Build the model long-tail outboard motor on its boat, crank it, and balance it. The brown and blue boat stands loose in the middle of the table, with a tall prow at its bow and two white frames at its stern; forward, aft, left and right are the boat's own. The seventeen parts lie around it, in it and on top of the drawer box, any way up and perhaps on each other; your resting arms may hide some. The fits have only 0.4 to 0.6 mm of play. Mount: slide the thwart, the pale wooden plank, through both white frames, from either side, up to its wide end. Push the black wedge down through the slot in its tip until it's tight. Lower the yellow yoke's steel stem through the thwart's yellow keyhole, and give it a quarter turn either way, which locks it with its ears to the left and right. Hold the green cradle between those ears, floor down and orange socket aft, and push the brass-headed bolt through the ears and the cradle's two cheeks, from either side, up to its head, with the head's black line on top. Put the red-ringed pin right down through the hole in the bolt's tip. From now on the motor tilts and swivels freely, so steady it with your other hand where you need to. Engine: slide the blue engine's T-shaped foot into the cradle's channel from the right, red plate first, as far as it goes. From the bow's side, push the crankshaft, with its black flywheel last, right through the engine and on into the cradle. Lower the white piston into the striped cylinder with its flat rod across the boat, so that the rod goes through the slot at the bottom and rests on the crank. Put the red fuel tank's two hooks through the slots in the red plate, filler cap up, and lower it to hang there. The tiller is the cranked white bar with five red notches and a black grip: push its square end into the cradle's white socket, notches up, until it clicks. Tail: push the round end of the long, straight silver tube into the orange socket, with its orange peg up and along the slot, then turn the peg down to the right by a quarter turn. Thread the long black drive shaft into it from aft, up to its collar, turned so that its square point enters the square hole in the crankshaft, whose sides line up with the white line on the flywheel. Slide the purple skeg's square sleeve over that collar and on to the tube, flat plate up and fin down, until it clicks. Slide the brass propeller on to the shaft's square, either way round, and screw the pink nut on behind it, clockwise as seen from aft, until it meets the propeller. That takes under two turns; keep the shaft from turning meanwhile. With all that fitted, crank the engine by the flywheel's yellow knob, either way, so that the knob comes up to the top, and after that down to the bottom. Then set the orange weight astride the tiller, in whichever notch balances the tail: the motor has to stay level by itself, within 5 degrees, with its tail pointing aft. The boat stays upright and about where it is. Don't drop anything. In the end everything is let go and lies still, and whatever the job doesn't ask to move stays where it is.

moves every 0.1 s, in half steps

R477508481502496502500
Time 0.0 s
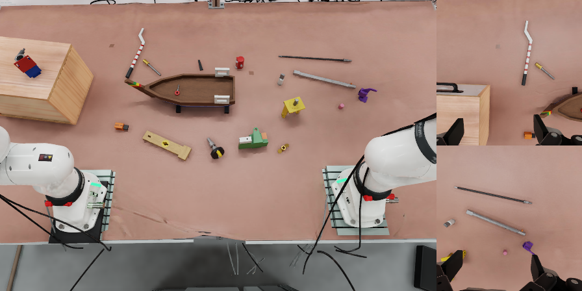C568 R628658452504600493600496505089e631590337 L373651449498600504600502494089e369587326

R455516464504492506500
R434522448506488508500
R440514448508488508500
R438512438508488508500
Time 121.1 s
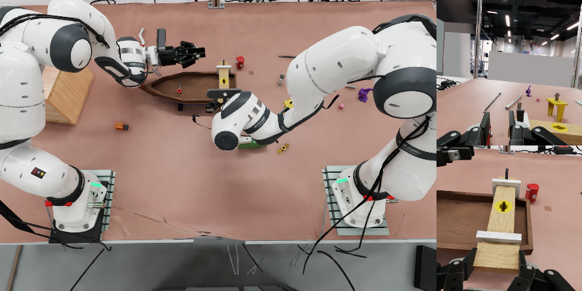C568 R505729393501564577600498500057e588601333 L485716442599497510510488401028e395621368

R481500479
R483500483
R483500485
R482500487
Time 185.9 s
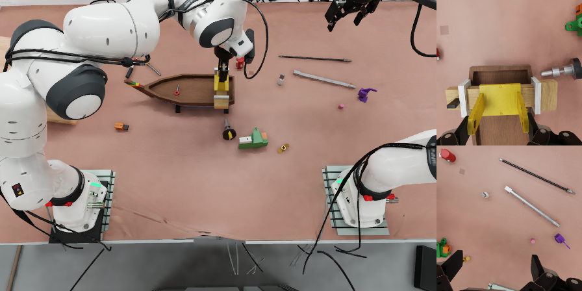C568 R598663418501600499597500526089e634585305 L501711411493600500499500400073e417609337

hold
hold
hold
hold
hold
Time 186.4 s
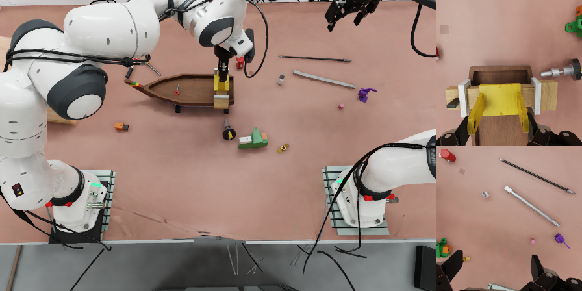C568 R598663418501600499597500526089e634585305 L501711411493600499500499400073e418610337

L500500498498502500514
L500500498498502500514
L500500498498502500514
L500498500500502500508
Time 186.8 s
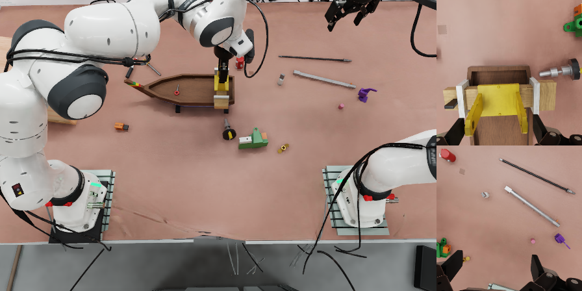C568 R598663418501600499597500526089e634585305 L501712411493600498499498400087e418610338

hold
L500496502
L500496502
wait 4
L498492500
L498484500
L500476500
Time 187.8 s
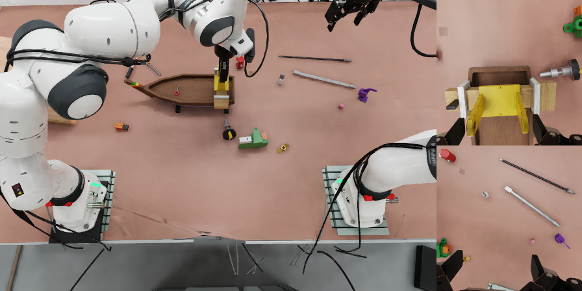C568 R598663418501600499597500526089e634585305 L502711411493600499499499400087e418610338

L498470500
L498460500
L496452500
L496436500
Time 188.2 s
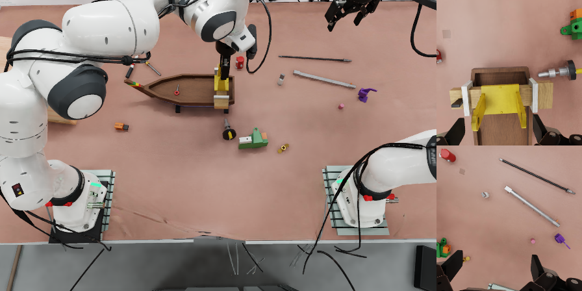C568 R598663418501600499597500526089e634585305 L503706411493600499499498400087e418610337

L494424500
L499434470502496498462
L504450442502492496462
L509468416502488496464
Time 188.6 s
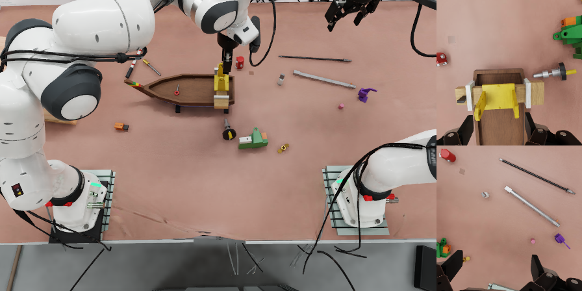C568 R598663418501600499597500526089e634585305 L505697408495600499499499400061e416607335

L510490396502486496480
L508506390502486496495
L508516392502488496500
L497514422502490496500
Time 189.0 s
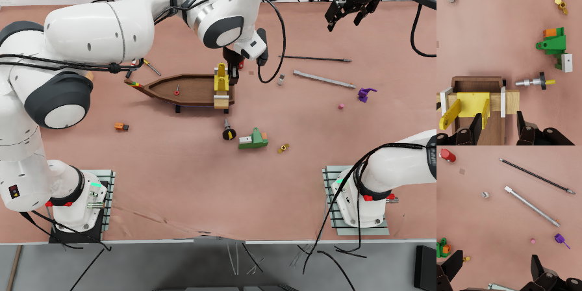C568 R598663418501600499597500526089e634585305 L510698394496600499503499400049e415604330

L497516426502490496500
L501518426502490496500
L505522418502490494500
L511528410502490494500
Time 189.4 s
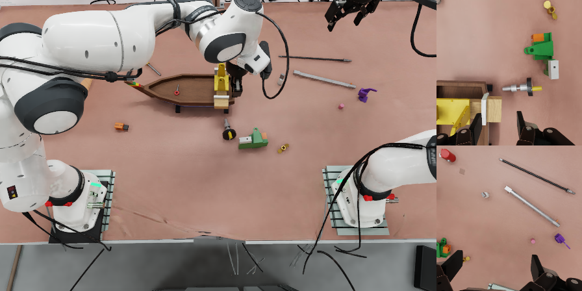C568 R598663418501600499597500526089e634585305 L513701384497600498506498400049e414602326

L511532406504490494500
L511534406504490496500
L502522432502492496500
L504524436502492496500
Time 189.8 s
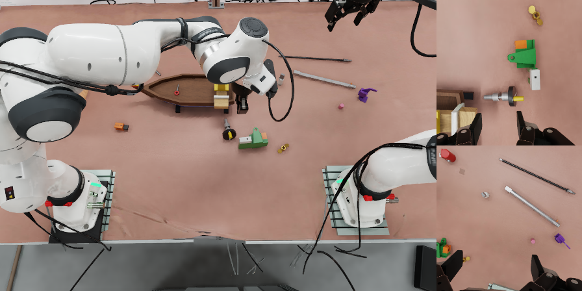C568 R598663418501600499597500526089e634585305 L517706372498600498508498400049e415602323

L506530438504492496500
L512538430504492496500
L508532442504494496500
L514542444504494498500
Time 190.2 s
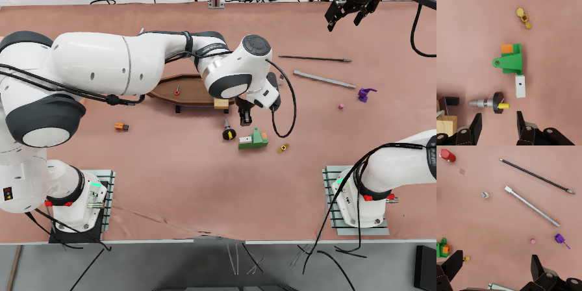C568 R598663418501600499597500526089e634585305 L519711363499600498510498400049e416602321

L518550453504494498500
L522558455504494498500e518516503
L521558461e520518505
L517556473
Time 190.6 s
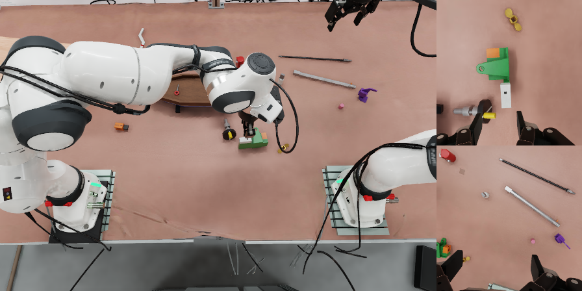C568 R598663418501600499597500526089e634585305 L523718354499600498510499401049e419604320

L508548488
L504540498
L502534502
L502528502
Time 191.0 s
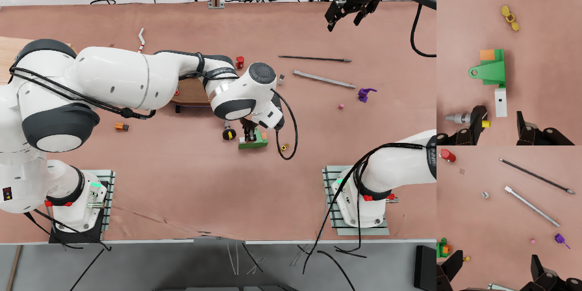C568 R598663418501600499597500526089e634585305 L524723353499600498510499401049e421606320

L502526500
L502524498
L502524498
L502524498
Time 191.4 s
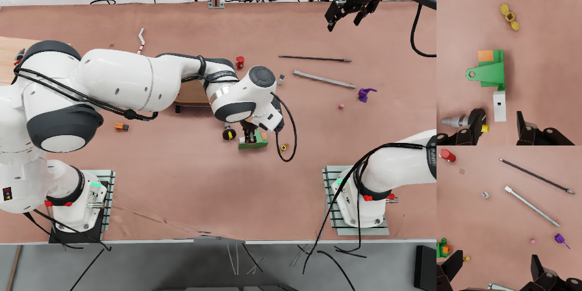C568 R598663418501600499597500526089e634585305 L525727352499600498511498401049e423607320

L500518500
L500512500
L500508502
L500506502
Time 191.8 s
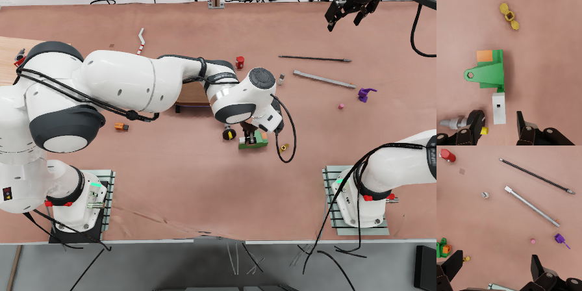C568 R598663418501600499597500526089e634585305 L525728352499600498511498401049e423608321

L500506502
L498506500
L496504500
L494502500
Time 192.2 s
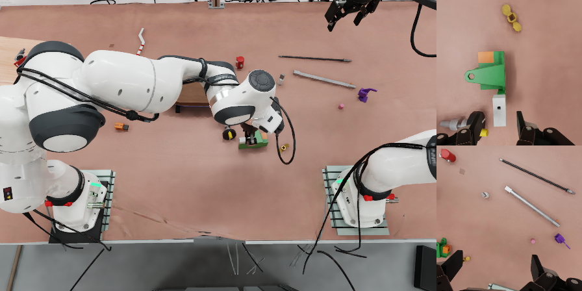C568 R598663418501600499597500526089e634585305 L525729352500600500512500401049e423608321

L496500500
hold
L498496500
L498496500
L498496500
L498510500
L498526500
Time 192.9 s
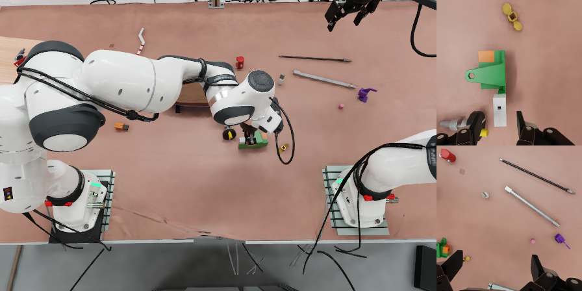C568 R598663418501600499597500526089e634585305 L525729353500600500512500401049e423608321

L498538500
L500542500
L504540500
L506536502
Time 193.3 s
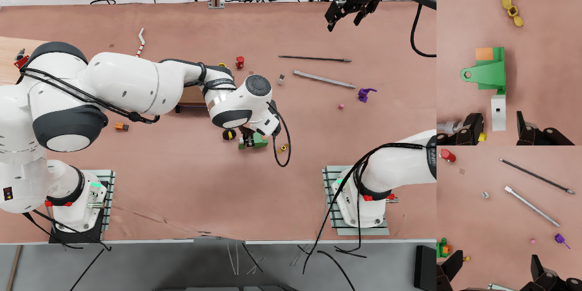C568 R598663418501600499597500526089e634585305 L524734352500600500512500401049e424609321

L508530502
L506528502
L506526502
L506524502
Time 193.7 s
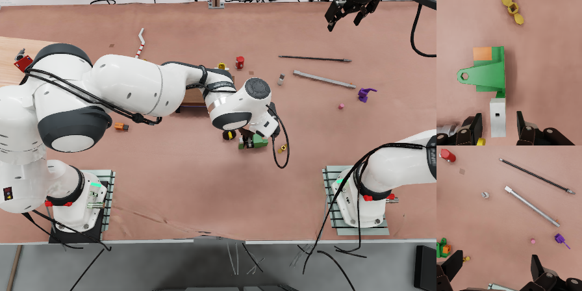C568 R598663418501600499597500526089e634585305 L524737352500600500512500401049e425610322

L506524502
L506520502
L506516502
L506512502
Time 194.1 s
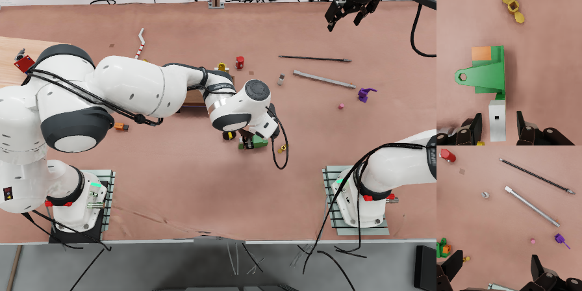C568 R598663418501600499597500526089e634585305 L524739352500600500512500401049e426611322

L506510502
L506508502
L506506502
L506502502
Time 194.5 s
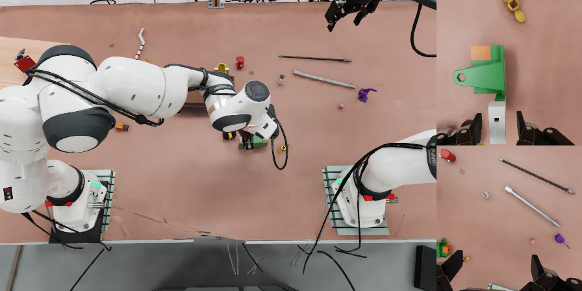C568 R598663418501600499597500526089e634585305 L524740352500600500512500401049e426611322

L508500502
L508498502
L506498502
hold
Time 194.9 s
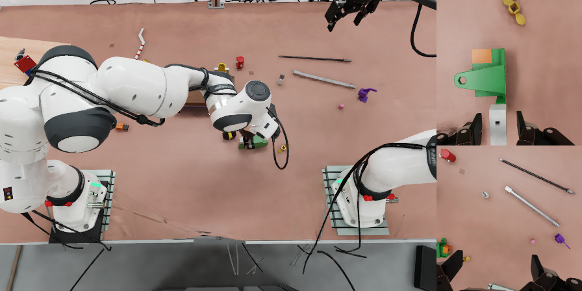C568 R598663418501600499597500526089e634585305 L525740353501600500512500401049e427612322

hold
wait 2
L496498498
L496498498
hold
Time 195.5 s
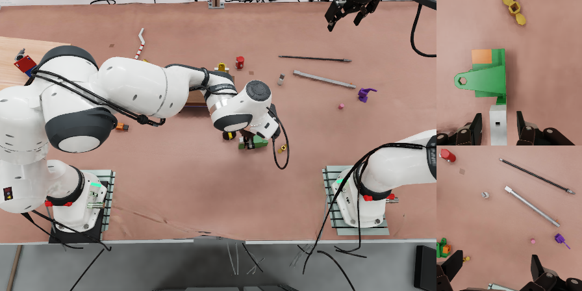C568 R598663418501600499597500526089e634585305 L525740353500600500512500401049e427612322

hold
hold
hold
L500498498500502500460
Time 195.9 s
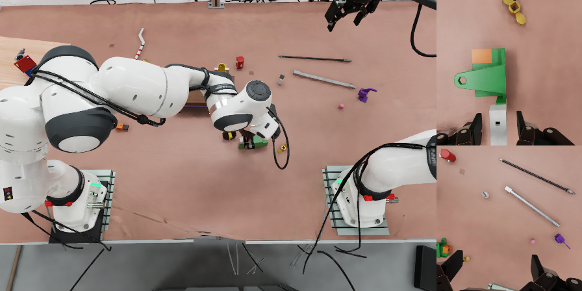C568 R598663418501600499597500526089e634585305 L525740353500600500512500401048e427612322

L500498498500502500460
L500498498500502500460
L498500498500502500469
L498500500500502500480
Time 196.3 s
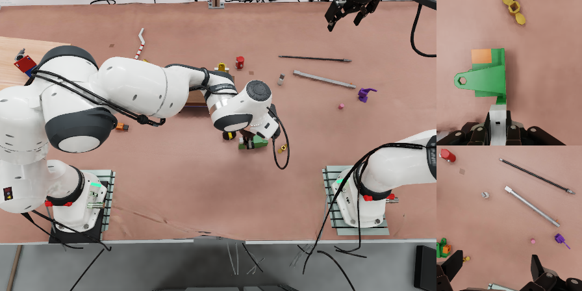C568 R598663418501600499597500526089e634585305 L525740353500600500512500401020e427612322

L498500500500502500480
L498500500500502500480
hold
hold
hold
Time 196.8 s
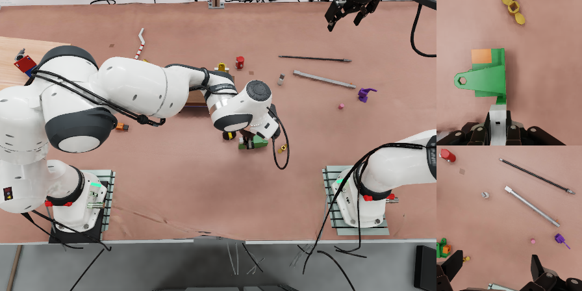C568 R598663418501600499597500526089e634585305 L525740353500600500512500401020e427612322

hold
hold
hold
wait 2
R472496497499494516460 L498490500
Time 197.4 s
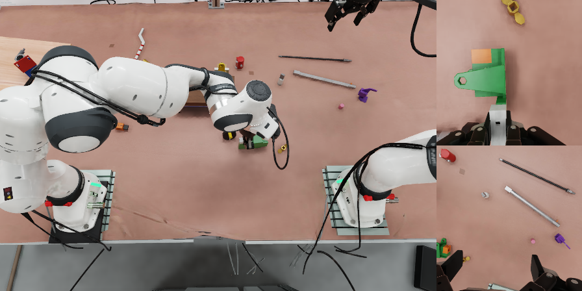C568 R598663418500600499596500526088e635585305 L525740353500600500511500401020e427612322

R444492494499488530460 L498480500
R420488489497484542460 L498462500
R410486487496482548472 L498444500
R406486485498480550487 L498416504
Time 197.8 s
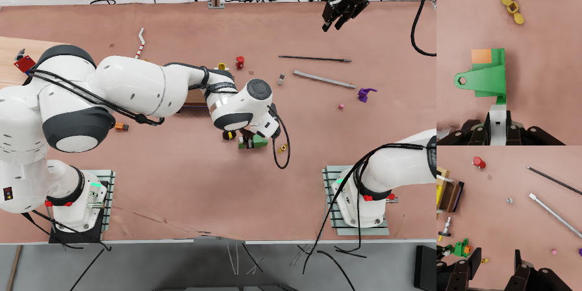C568 R587662417480598497592520533046e635585305 L524737352499600500511500401020e426611322

R407488483500480550500 L496398510502504498490
R434492486501486534500 L496414510
R441492484501488530500 L485416521508510498490
R439492484501488532500 L475420533514516500490
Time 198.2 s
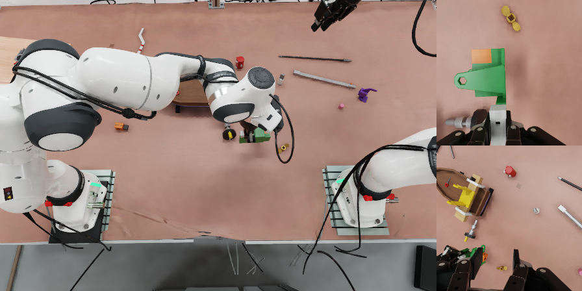C568 R577661416462593495584536540044e637585305 L524725354500600502508501400020e421606321

R437490484501488534500 L469424537516518501490
R439492484501488534500 L461418541516520501490
R441494484501490532500 L454414542518522501490
R439494484503490532500 L450408544518522501490
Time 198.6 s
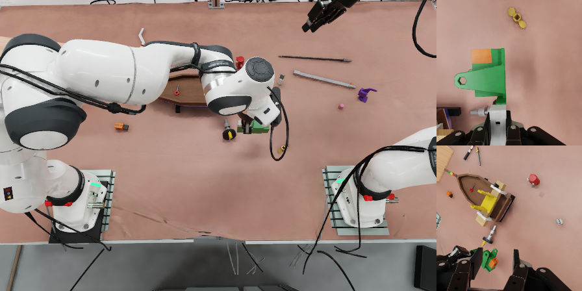C568 R568660414448585493575549544044e638585306 L521714360500600509497509401020e416602320

R450494486501492526500 L457424535516516501490
R450494486503492526500 L457424535516516501490
R448492486503490528500 L457424538518518503490
R443492484503490532500 L454418544520522503490
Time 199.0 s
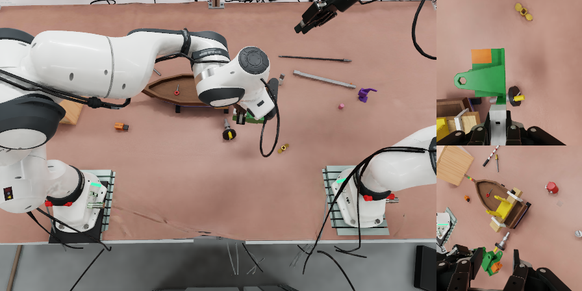C568 R561660413438578492566558548044e639586306 L517704365500598518487517402020e410597318

R452494486503492526500 L461430537516516503490
R450494488503492526500 L459428537516516503490
R448494488503492528500 L457426538518518503490
R442494488505492530500 L454420544520520503490
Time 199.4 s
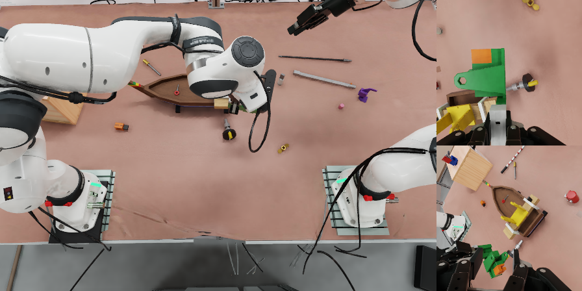C568 R555659411428569490556566551044e639586306 L512694371500597526477525406020e404594317

R452498490503494524500 L459430537516516503490
R450500490503494524500 L457428537516516503490
R448498492505494528500 L457426540518516505490
R442498492505492530500 L454422548522518505490
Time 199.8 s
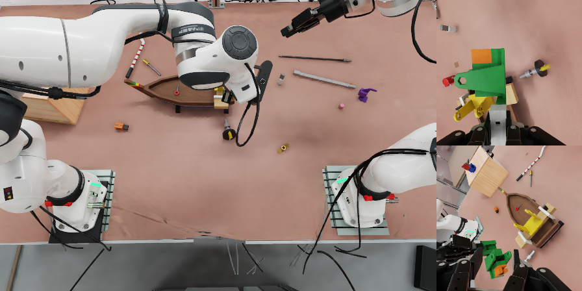C568 R549659409420559490545571554044e640586307 L508684378500594534468532411020e398591316

R452502496503494524500 L461434539518514503490
R452504498503494524500 L459432541518514503490
R448504500505494526500 L454430542518516505490
R442504500505494530500 L452424550522516507490
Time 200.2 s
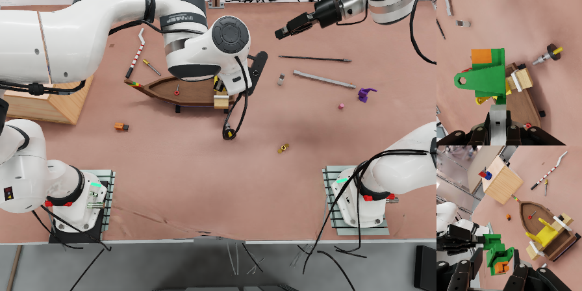C568 R544658407414549489535574557044e640586308 L504676383500591541462538416020e393589315

R450506500505494524500 L459436541518514505490
R450508500505494524500 L457434540518514507490
R448504498505494526500 L456434544520514507490
R444502496505494530500 L452428552522514509490
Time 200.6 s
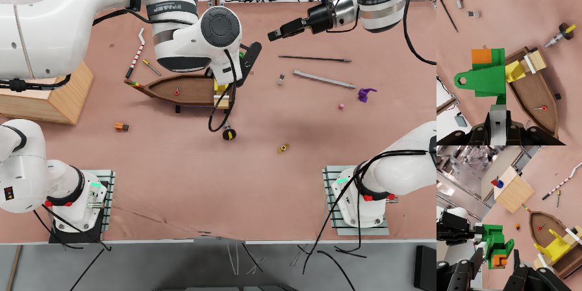C568 R537659406408537490524576560044e638585312 L498665391499586551453545424020e388587314

R454502496503494526500 L458440543518512507490
R454504496503494526500 L456438544518512507490
R454502498505494528500 L456438544520512507490
R452500496505494528500 L456438546522512509490
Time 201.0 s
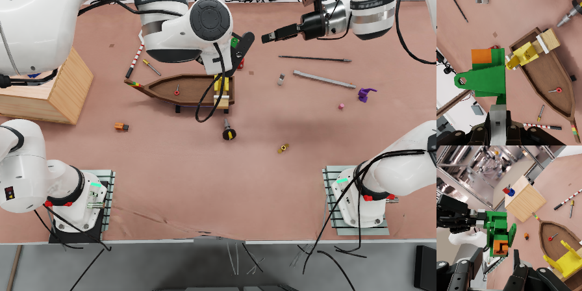C568 R532660405404525489513577563044e636585315 L493657399499581559446549432020e384586313

R454502498505494526500 L459444541520512507490
R464502501501494518500 L469460527514508504490
R462500501502496514500 L478474513508506500490
R458498503502496512500 L488486504
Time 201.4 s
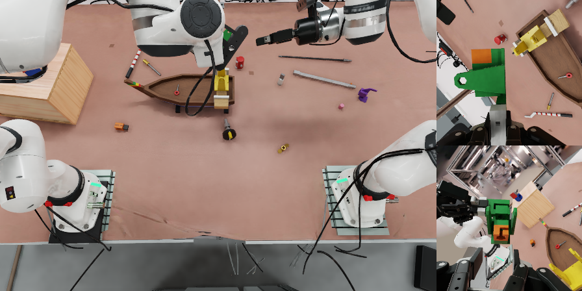C568 R528662404402518489507577564044e633585318 L489652403498577564443552436020e381586312

R454494500502496512500 L492490502
R454496500502496512500 L494490502
R458498503502496510500 L496490502
R460498505502496508500 L498490500
